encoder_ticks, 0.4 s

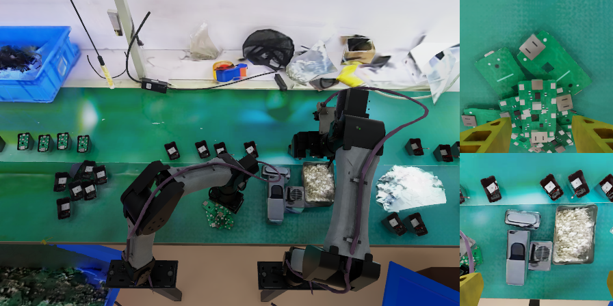R joints -12 76 97 -84 -7 -11, 270 -269 312, 46 2 -89, 2 -100 -2, 94. L joints -49 111 75 -57 0 -20, 216 -23 38, -3 4 -100, -50 -87 -2, 46. Camera -139 -31 918, 54 0 -84, 1 -100 1
1910,2917,3149,1095,1970,1918,94,1485,3307,2897,1400,2050,1825,46

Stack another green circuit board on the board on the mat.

1910,2917,3149,1095,1970,1918,94,1487,3319,2896,1397,2050,1827,46
